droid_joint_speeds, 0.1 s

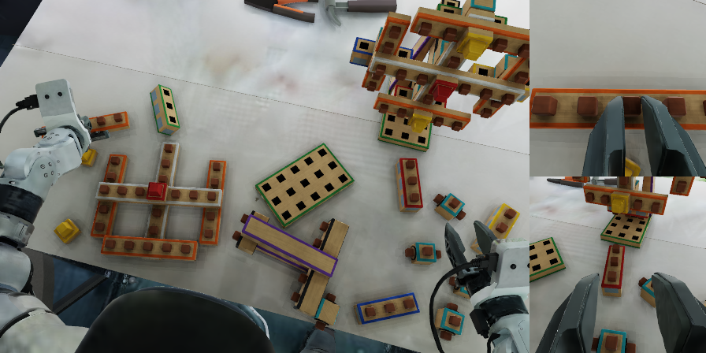R joints -33 -107 83 -15 96 -44 11, 296 -278 142, 90 29 -32, 30 -95 -1, 39. L joints -41 68 -27 26 -89 34 30, 368 388 52, 64 38 -67, 47 -88 -5, 13. Camera 90 -33 687, 37 9 -92, 24 -97 0

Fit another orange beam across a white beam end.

[0.00, 0.00, 0.00, 0.00, 0.00, 0.00, 0.00, 0.53, -0.03, 0.01, 0.01, -0.36, -0.11, 0.08, 0.31, 1.00]
